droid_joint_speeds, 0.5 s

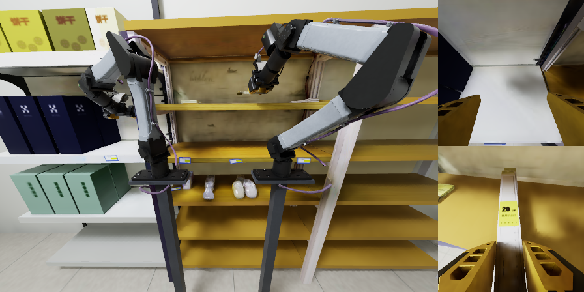R joints 25 40 67 -60 8 6, 198 -165 318, 81 22 -54, 25 -97 -1, 35. L joints 64 90 73 -40 48 48, 272 510 209, 83 0 -56, 1 -100 1, 93. Camera -445 -4 264, 95 2 -31, 1 -100 -2

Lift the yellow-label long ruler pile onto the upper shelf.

[-0.67, 0.18, -0.05, 0.18, -0.16, -0.11, 1.00, 0.00, 0.00, 0.00, 0.00, 0.00, 0.00, 0.00]
